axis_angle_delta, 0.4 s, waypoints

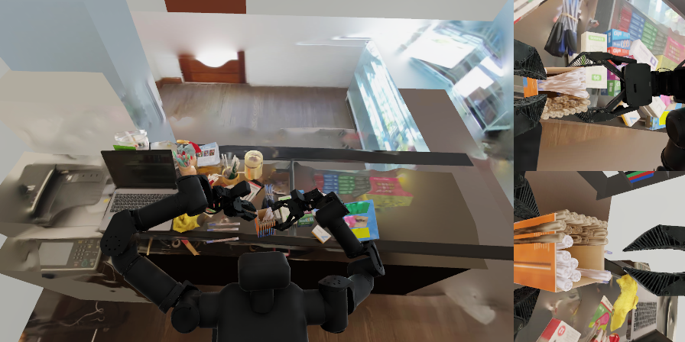R 386 -56 85, -18 83 -52, 98 20 -2, 72. L 382 12 175, 8 -64 -76, -99 -15 2, 19. Camera -115 34 1206, 57 -3 -82, -3 -100 2

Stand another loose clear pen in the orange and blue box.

right position: 0.0 0.0 0.0; gripper: 6.4
left position: 0.0 0.7 2.0; rotation: 0.99 0.07 -0.11 13.3; gripper: 1.8
